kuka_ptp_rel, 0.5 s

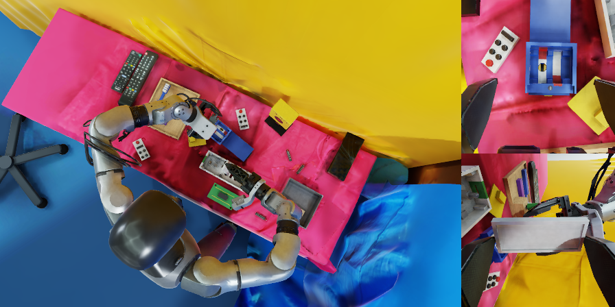R joints -74 -56 80 21 -47 -51 -35, 257 -20 136, -2 97 -25, 4 25 97, 71. L joints -90 70 -94 6 -39 7 -41, 328 118 94, 22 -50 -84, -96 3 -27, 81. Camera 184 -74 1131, 11 8 -99, 62 -78 0

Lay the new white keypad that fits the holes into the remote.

R: PTP_REL {A1 -7.37, A2 -1.88, A3 3.06, A4 -8.33, A5 7.87, A6 3.45, A7 26.71}
R: GRIP(31.0)
L: GRIP(81.7)
